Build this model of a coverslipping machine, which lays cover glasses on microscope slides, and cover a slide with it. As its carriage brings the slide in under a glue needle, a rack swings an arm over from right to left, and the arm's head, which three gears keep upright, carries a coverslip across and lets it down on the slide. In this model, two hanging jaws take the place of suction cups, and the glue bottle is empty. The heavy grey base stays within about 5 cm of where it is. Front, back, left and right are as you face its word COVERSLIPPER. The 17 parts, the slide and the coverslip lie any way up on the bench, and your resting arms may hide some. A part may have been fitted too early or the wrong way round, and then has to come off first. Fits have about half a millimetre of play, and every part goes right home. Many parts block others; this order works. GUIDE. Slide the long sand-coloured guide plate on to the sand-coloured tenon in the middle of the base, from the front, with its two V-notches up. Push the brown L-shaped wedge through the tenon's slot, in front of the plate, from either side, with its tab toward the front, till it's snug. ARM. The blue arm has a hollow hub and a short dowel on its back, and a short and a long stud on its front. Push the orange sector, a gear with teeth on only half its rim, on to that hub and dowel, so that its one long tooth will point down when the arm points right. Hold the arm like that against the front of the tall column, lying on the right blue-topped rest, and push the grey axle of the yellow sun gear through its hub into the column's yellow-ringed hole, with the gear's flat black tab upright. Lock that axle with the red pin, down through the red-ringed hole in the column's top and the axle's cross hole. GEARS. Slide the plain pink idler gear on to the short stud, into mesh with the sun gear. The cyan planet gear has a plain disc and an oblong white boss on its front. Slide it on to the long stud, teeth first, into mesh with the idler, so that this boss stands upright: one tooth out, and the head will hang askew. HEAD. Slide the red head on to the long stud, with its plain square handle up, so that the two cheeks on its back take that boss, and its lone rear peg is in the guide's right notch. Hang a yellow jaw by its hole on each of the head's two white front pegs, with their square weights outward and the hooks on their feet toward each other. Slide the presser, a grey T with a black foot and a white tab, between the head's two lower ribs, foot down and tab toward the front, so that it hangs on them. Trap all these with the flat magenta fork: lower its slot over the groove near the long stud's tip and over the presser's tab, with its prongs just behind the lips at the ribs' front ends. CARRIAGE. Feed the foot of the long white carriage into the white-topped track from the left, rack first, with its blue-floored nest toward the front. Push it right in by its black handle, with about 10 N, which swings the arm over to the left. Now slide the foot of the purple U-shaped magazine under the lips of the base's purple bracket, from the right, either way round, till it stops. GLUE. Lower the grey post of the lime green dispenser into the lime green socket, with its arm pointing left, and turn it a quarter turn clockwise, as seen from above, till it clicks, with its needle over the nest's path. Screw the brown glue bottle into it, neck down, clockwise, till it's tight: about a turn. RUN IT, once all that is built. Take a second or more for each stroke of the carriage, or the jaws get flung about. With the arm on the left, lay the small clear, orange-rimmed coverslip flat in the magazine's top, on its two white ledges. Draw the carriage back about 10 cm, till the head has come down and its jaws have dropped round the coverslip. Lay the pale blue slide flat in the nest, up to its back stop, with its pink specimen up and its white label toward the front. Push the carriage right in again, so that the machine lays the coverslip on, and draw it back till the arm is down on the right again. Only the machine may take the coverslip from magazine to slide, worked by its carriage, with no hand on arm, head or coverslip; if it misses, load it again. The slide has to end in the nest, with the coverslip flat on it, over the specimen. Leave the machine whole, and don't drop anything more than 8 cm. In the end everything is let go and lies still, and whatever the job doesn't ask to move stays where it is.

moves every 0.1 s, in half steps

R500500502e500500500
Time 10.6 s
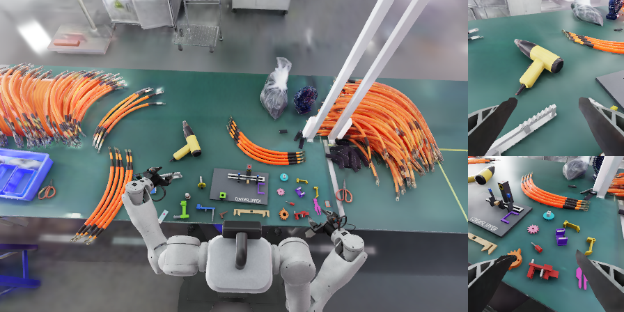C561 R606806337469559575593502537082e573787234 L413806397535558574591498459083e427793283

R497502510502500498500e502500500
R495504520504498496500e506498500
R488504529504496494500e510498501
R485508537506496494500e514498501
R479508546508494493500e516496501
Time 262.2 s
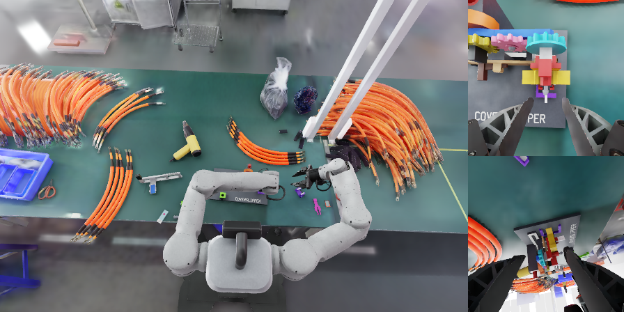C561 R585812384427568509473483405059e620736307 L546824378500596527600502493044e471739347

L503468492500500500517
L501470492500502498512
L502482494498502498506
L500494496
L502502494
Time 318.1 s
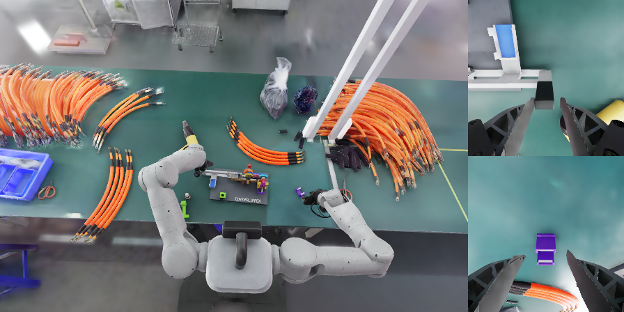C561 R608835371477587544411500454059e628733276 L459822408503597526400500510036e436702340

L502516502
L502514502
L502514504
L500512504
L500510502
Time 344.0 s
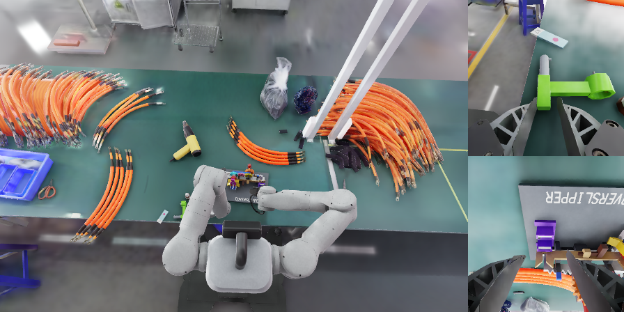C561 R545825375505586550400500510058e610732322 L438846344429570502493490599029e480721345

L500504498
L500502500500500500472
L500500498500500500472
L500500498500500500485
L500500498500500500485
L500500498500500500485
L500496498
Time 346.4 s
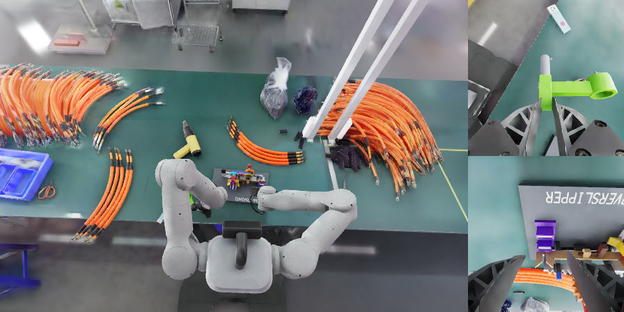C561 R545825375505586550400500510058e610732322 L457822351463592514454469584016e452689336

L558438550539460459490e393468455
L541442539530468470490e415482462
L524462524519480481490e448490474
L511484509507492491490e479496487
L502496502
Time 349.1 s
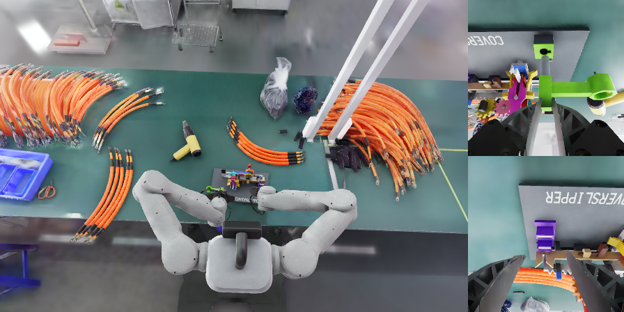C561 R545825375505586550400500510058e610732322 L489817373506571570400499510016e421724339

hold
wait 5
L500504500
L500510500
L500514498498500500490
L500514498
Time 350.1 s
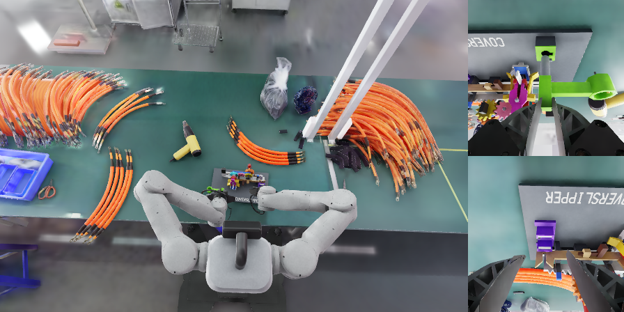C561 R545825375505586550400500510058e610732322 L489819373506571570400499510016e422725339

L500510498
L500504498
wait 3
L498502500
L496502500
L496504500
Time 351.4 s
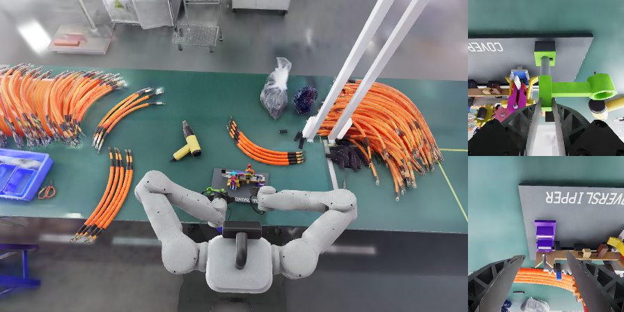C561 R545825375505586550400500510058e610732322 L489821373506571570400499510016e423727340

L500504500
Le504492502
hold
hold
hold
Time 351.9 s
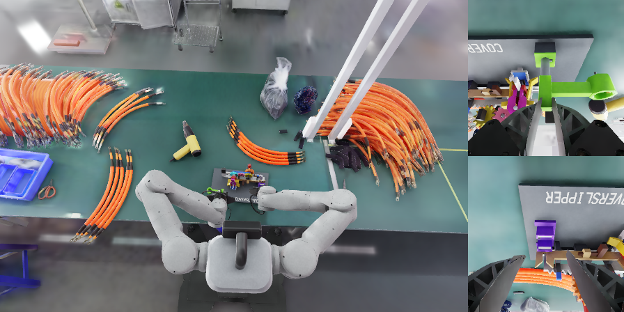C561 R545825375505586550400500510058e610732322 L489822373506571570400499510016e423727340

hold
L498508500
L498516500
L498514500
L500512500
L500512500
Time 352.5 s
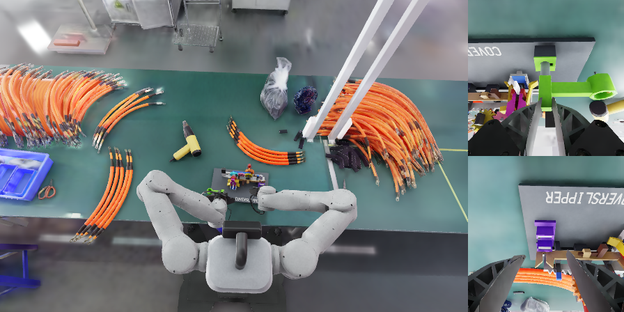C561 R545825375505586550400500510058e610732322 L489824373507571570400499510016e424728340

L498514500
L498510500
L498508498
L498508500
L498506500
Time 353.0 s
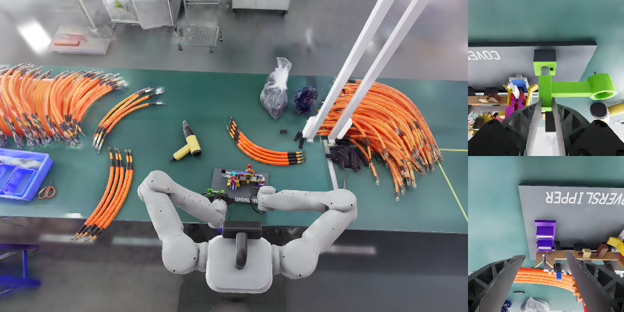C561 R545825375505586550400500510058e610732322 L489826373507571570401499510016e425729341

hold
L498504498
L498506496
L498504498
L498504498
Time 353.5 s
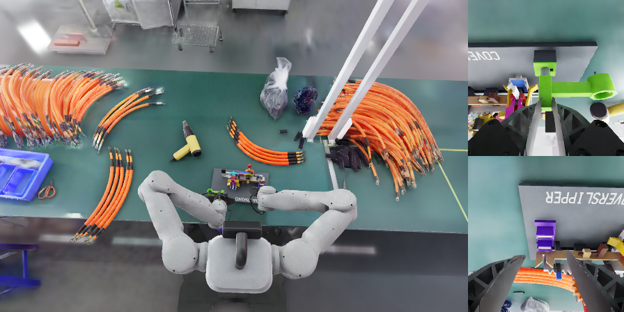C561 R545825375505586550400500510058e610732322 L489826373507571570400500510016e424729340

L498504498
L498504498
L498504498
L498504498
L498504498
L498504498
L498504498498514500490
L500502498498530500490
L498502498498536500490
L498502498498534500490
L498502498498534500490
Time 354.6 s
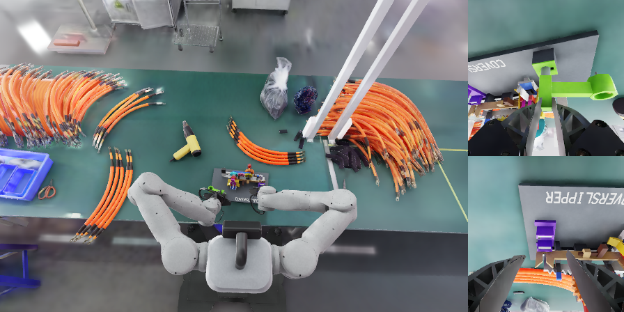C561 R545825375505586550400500510058e610732322 L490826373525571566407500536016e417724336

L498502498500536500490
L498502498500534500490
L498502498500534500490
L498500498500536502490
L500500500500500500490
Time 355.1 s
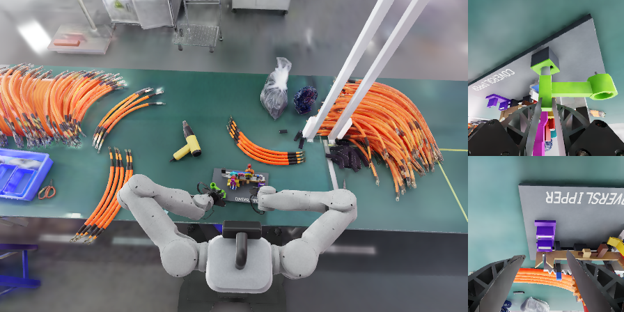C561 R545825375505586550400500510058e610732322 L490826373542571557420499560016e412717331

L500500500500500500490
L502502498500510500490
hold
hold
hold
L502500498500500500523
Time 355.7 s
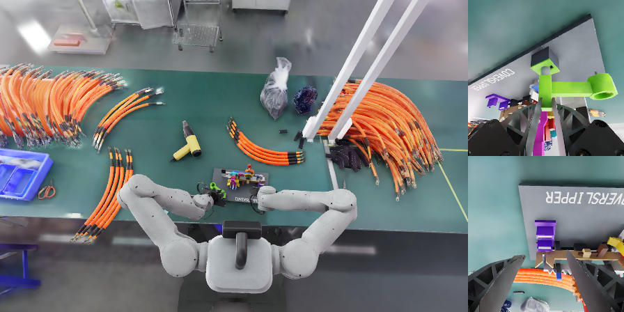C561 R545825375505586550400500510058e610732322 L490826373543571556421499562018e412718331

L502500498500500500523
L502500498500500500517
hold
hold
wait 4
L493488492
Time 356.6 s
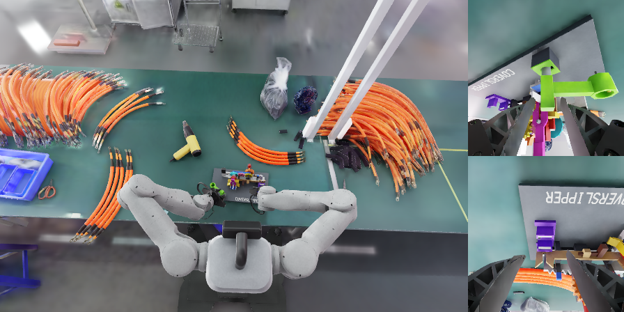C561 R545825375505586550400500510058e610732322 L490826372543571556421499562037e411717330

L485478483
L479472481
L481470481
L485468489500500500508
L490468497500500500508
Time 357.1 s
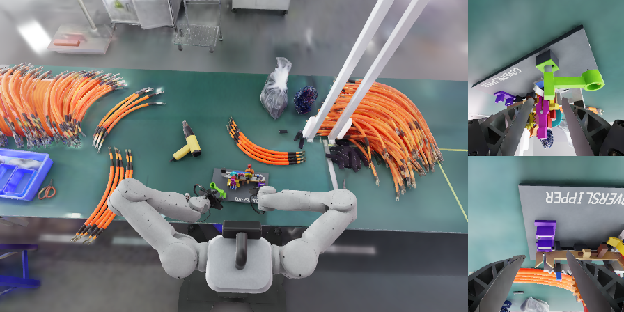C561 R545825375505586550400500510058e610732322 L486820367544571555422499562043e406712324

L492468499502498500511
L494468496500498500508
L494468496500500500511
L494466498502500500508
L494480500
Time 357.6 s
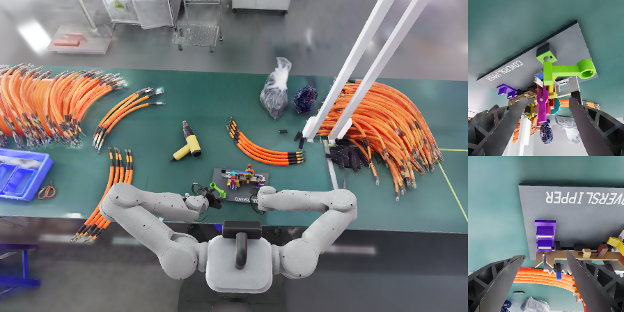C561 R545825375505586550400500510058e610732322 L485812366543571556422499562058e403708318

L498492502
hold
hold
hold
L503520508498500498489
L507540514498502496489
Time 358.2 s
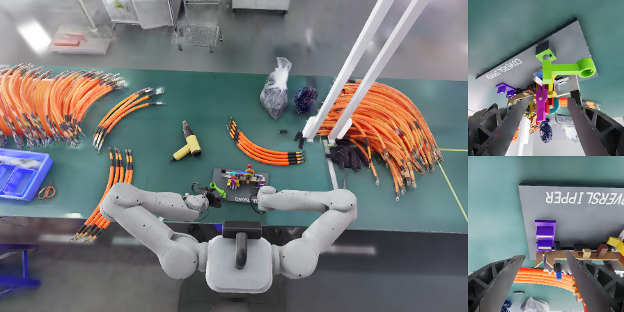C561 R545825375505586550400500510058e610732322 L485814368544570556422500562052e404709319

L507550514498502498482
L507546510498502498487
L507536508498502498493
L507528508498500500491
L509518509500500500492
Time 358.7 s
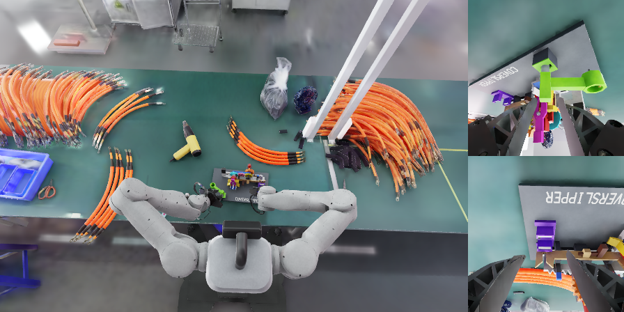C561 R545825375505586550400500510058e610732322 L487823370546570554422502563031e407714326

L509514507
L507512508
L507510508
L507510508
L506508506
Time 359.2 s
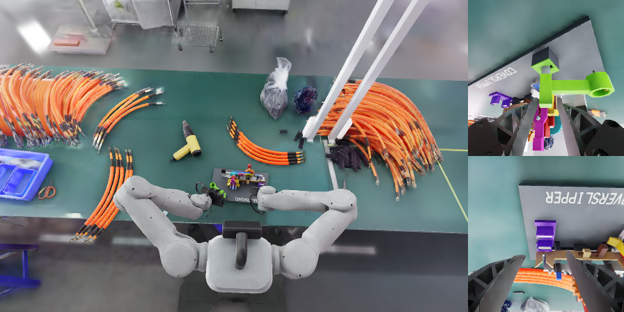C561 R545825375505586550400500510058e610732322 L489825372546570554422502563029e410716329

L504508504
L504506506
L502504504
hold
L500502500500500500471
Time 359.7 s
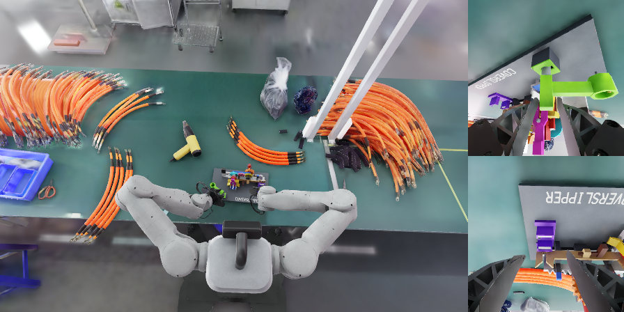C561 R545825375505586550400500510058e610732322 L489826373546570554422502563022e411717330

L500500502500500500471
L500500502500500500485
L500500500500500500485
L500500500500500500485
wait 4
L500500500500510500490
L500500500500520500490
L500500500500522500490
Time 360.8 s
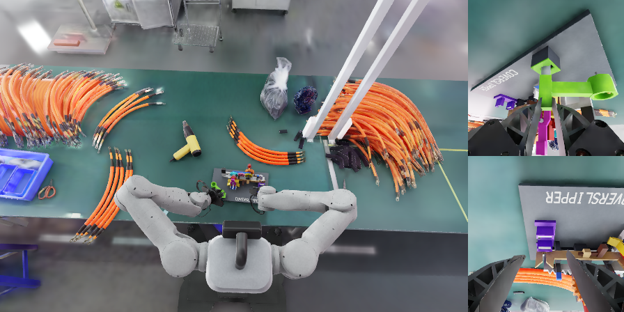C561 R545825375505586550400500510058e610732322 L490826373551570550428502570016e410716329

L498500500500522500490
L498500500500524500490
L498500500500522500490
L498500498500522502490
L500500498500524502490
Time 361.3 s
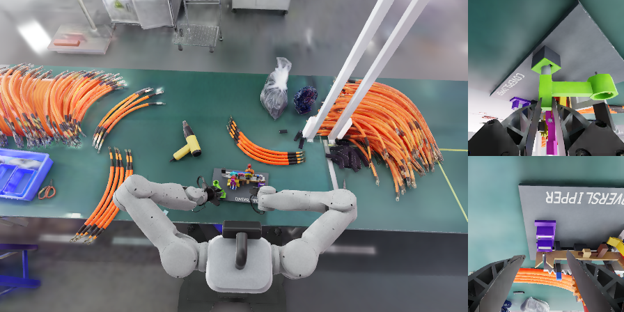C561 R545825375505586550400500510058e610732322 L490826373560570538445502583016e411714329

L498500500500524502490
L498502500500522500490
L498502500500522500490
L498502500500522500490
L498502500500522502490
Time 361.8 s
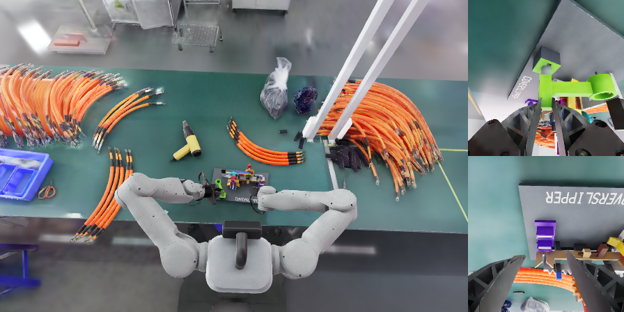C561 R545825375505586550400500510058e610732322 L490826373567570525464502593016e413712330

L498502500500522502490
L498502500500522500490
L498502500500524500490
L500502500500524502490
L500502500500522502490
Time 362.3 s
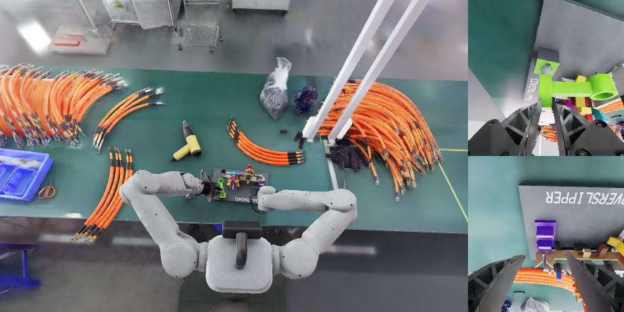C561 R545825375505586550400500510058e610732322 L490826373570570511483502598016e416712333

L498502500500522500490
L498502500500522500490
L500502500500522500490
L500502500500524500490
L500502500500524500490
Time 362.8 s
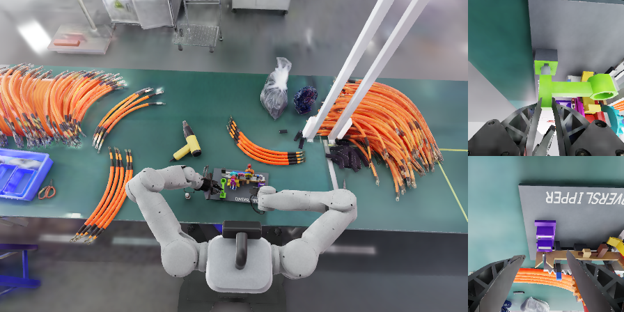C561 R545825375505586550400500510058e610732322 L490826372571570494506502600016e420714336

L500502500500522502490
L500502500500512502490
hold
hold
hold
L500500500500500500523
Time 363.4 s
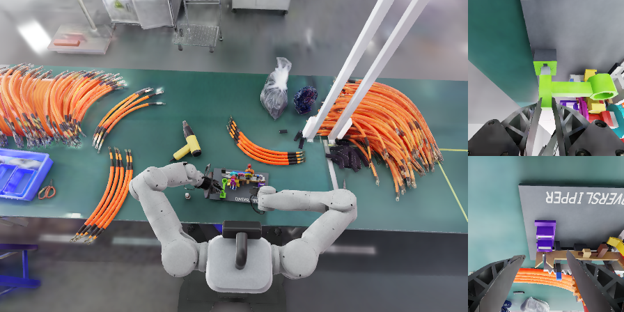C561 R545825375505586550400500510058e610732322 L490826372570571489513502599016e423715338

L500500500500500500523
L500500498500500500517
hold
hold
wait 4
L488488503
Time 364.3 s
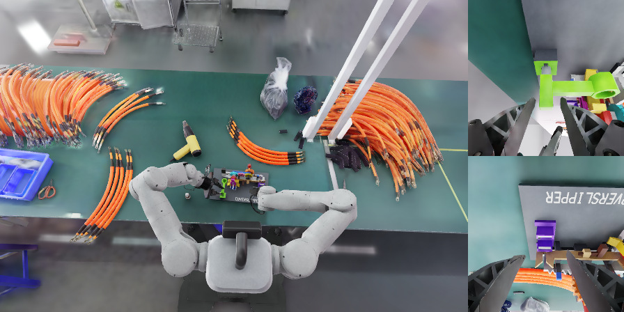C561 R545825375505586550400500510058e610732322 L490826372570571489513502599037e422715338

L476478506
L472472508
L472470506
L480470505500500498508
L488470505502500500508
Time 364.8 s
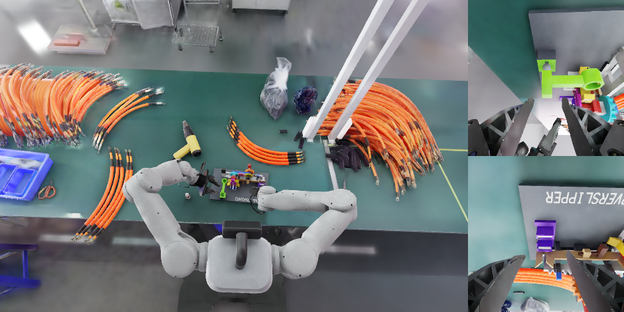C561 R545825375505586550400500510058e610732322 L484819373570570489514502599042e419711334

L492470503502500500511
L490468503500500500508
L490470503500500500511
L490470505500500500508
L494482502
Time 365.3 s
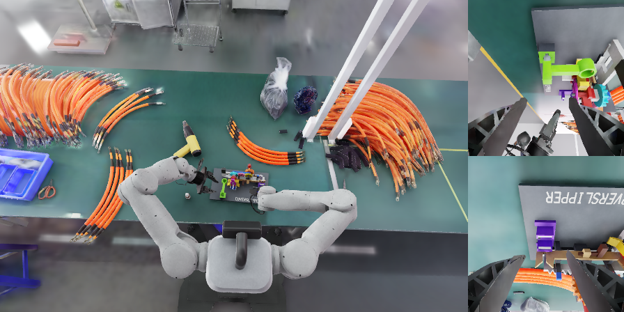C561 R545825375505586550400500510058e610732322 L482812373570571489514502599058e417707331

L498492502
hold
hold
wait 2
L494452563522496492500e481498483
L472348672559488484500e449494451
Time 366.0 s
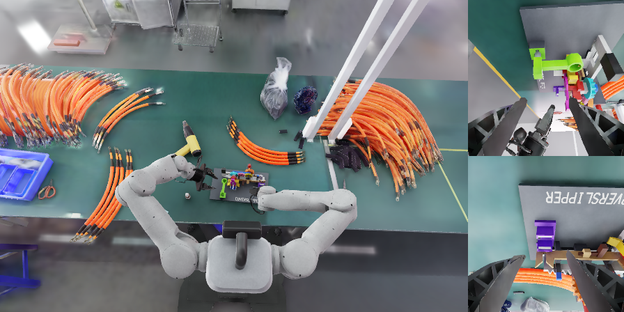C561 R545825375505586550400500510058e610732322 L480804383572569498512490599059e415706329

L456308698569484481500e442494444
L469382608539490489500e470498468
L490472525510496497500
hold
hold
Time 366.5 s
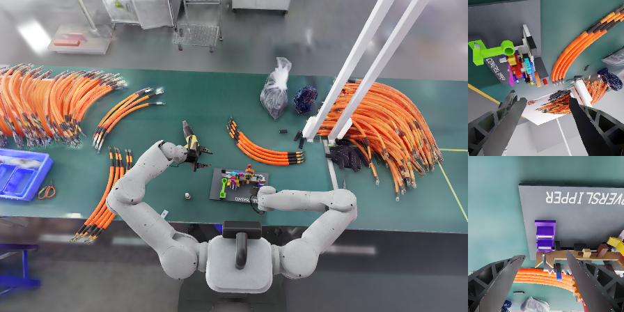C561 R545825375505586550400500510058e609732323 L476785402576563518505467594059e408705323

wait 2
R470488504502492500500e489502511
R392452509506472502500e461506539
R306408505510450505500e426510565
R262380484515440509500e405512573
R281380467515446511500e404514563
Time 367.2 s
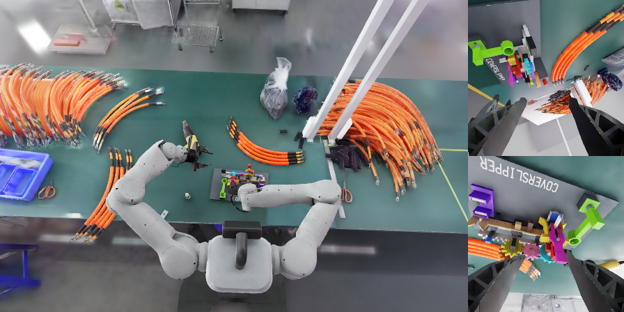C561 R507805375485582556403499475058e596734333 L476785402576562518505467594059e408705323

R353416464511464509500e433512539
R441464482504486504500e471506514
R487494493
R498500498
hold
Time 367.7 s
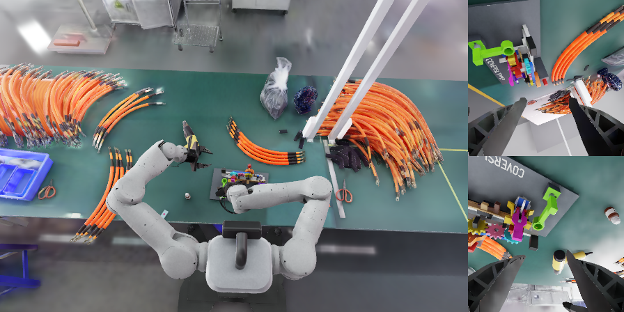C561 R494798371476579556406497465058e588736338 L476785402576562518505467594059e408705323

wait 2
R486508503500496502500e494508502
R455530515502490504500e473524510
R417562524504484506500e445546516
R387592520506476506500e423566517
R368612507506470504500e407580511
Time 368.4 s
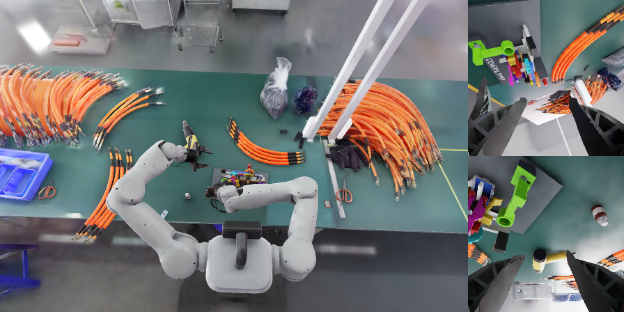C561 R474811376464575556413495450058e576745340 L476785402576562518505467594059e408705323

R363620489506466502500e400584499
R370616469508466501500e401580487
R387604456508468499500e412570478
R410582452506472498500e428554477
R448550468502484498500e457532483
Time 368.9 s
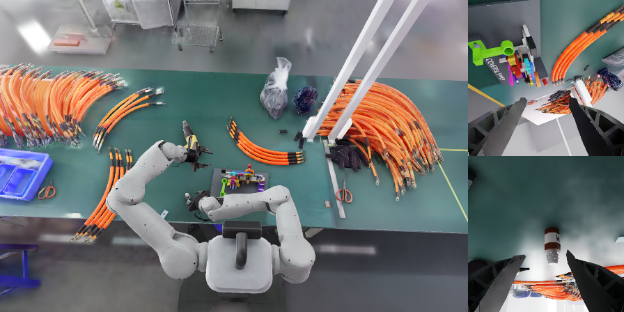C561 R445834368448571548431499428058e555762337 L476785402576562518505467594059e408705323

R481522487e483512493
R496506498
hold
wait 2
R498502500500498500494
R496504502500500500494
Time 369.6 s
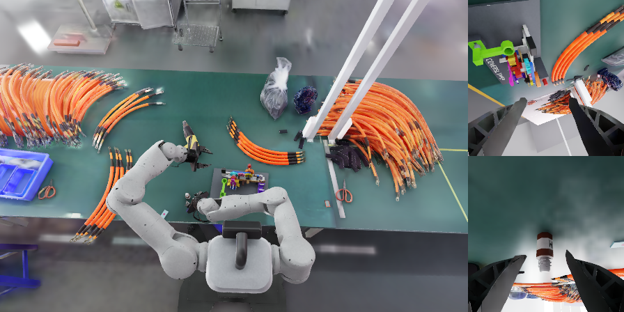C561 R443836367448571547432499427055e553763336 L476785402576562518505467594059e408705323

R496504504
R496506504
R496506504
R496506504
R496504502500498500492
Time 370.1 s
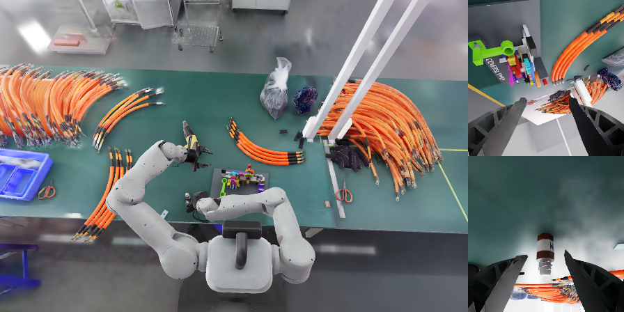C561 R442838368448571547432499427051e551764336 L476785402576562518505467594059e408705323

R496504504500500500492
R496504504
R494506504
R494506504
R496506502
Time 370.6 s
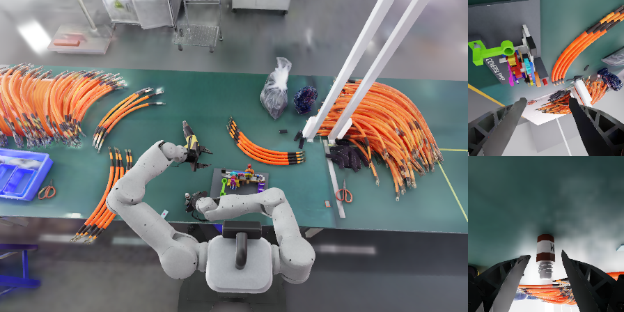C561 R441839369448571548432499427046e550764336 L476785402576562518505467594059e408705323

R498504502
R496502502500500500493
R496504502500500500493
R494506502
R496506504
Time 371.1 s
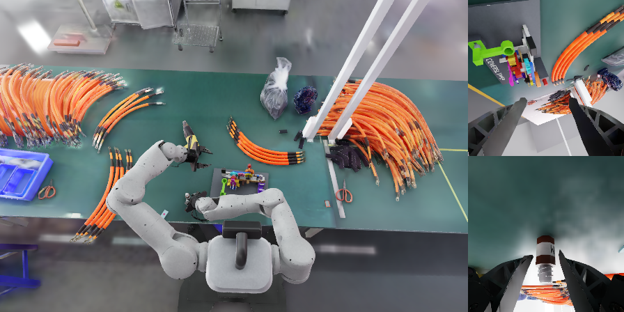C561 R440840370448571548432500427039e549764335 L476785402576562518505467594059e408705323

R496504504
R496506502
R494506502
R494504502
R496504504
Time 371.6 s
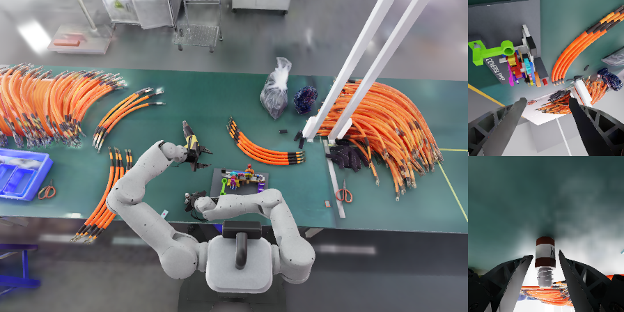C561 R439841370449571548432500427039e547765335 L476785402576562518505467594059e408705323

R496506504
R496506504
R494504502
R494504502
R494506504
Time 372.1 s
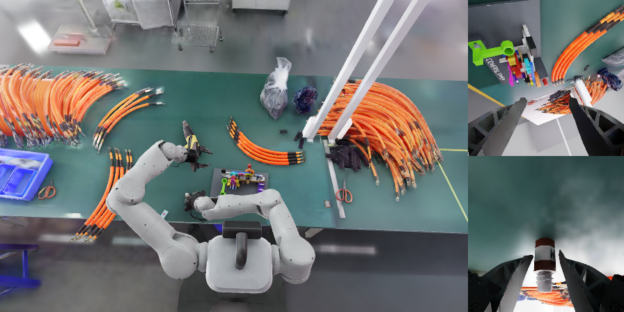C561 R438843371448571548432500427039e546765335 L476785402576562518505467594059e408705323

R496506504
R496504504
R496504502
R496506504
R496504502
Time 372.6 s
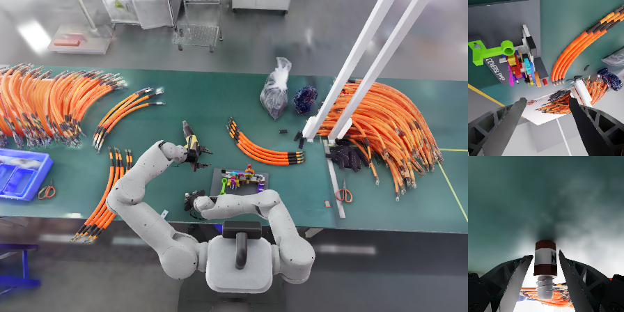C561 R438844372449571548432500427039e545766334 L476785402576562518505467594059e408705323

hold
hold
hold
hold
R500500500500500502461
R500500500500500502461
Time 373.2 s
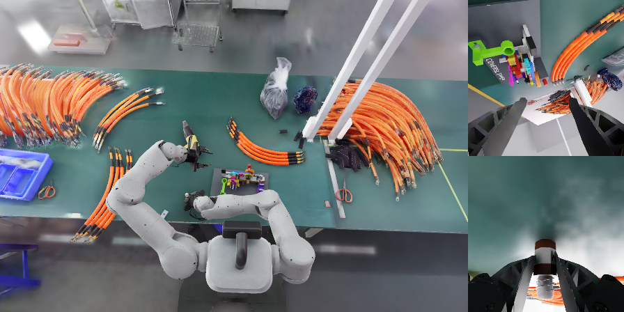C561 R437844372448571548432499427026e545765334 L476785402576562518505467594059e408705323

R502500500500500500475
R502500500500500500476
R502500500500500500476
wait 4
R500476502
R500454500
R496438500
R496438500
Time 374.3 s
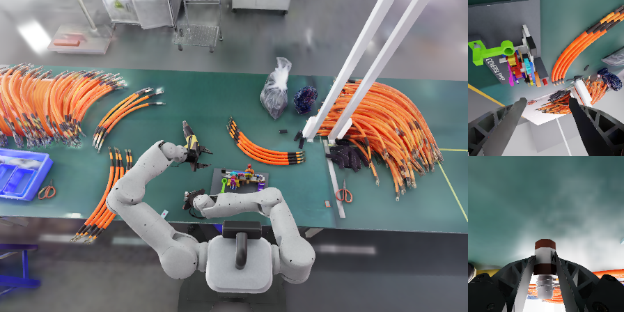C561 R438836372448571547432499427026e547763336 L476785402576562518505467594059e408705323

R496460502
R496484502
hold
hold
R502500494494502502490e506504500
R506508477477506512490e526516494
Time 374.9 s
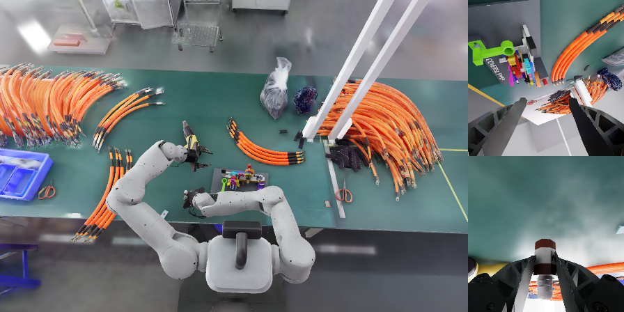C561 R438833371447572545431495428026e550763336 L476785402576562518505467594059e408705323

R515512455454512525490e553534486
R522504444438518536490e576550473
R528480448429526547490e593558459
R539452461424532559490e608560442
R557422490428536567490e619554428
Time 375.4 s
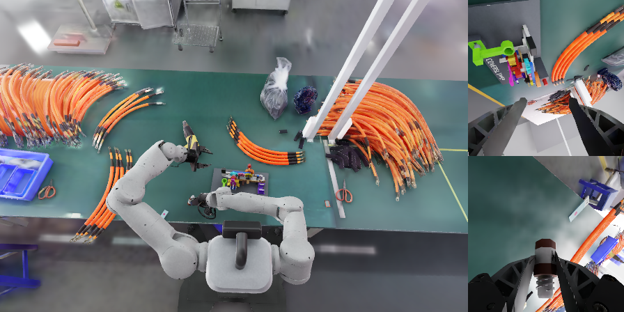C561 R446827359424563516436431466026e572774327 L476785402576562518505467594059e408705323

R584400520437540569490e622542413
R609388545446544566490e618526404
R630386559458544561490e611510402
R641388562472542554490e600494405
R636400555481536545490e584484414
